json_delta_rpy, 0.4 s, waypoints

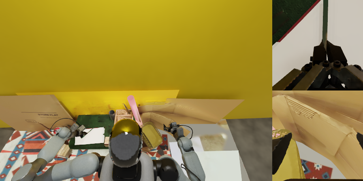R 421 -324 174, 79 23 -57, 28 -96 0, 92. L 317 475 50, 34 -26 -91, -61 -80 0, 4. Camera -101 -47 1322, 62 4 -79, 6 -100 0

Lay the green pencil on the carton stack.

{"left": {"position": {"x": -13.1, "y": -14.2, "z": -12.1}, "rotation": {"roll": 0.0, "pitch": 0.0, "yaw": -2.6}, "grip": 0.00}}
